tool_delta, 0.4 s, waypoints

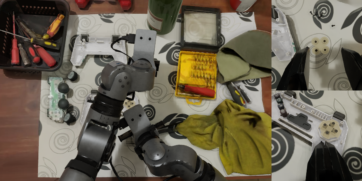R -12 796 96, -37 66 65, 87 1 49, 0. L 24 764 233, 8 88 48, 99 -3 -13, 43. Camera 812, 0 98 20, 100 0 0

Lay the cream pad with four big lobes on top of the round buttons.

R497500500500499499500 L500498513507502496501
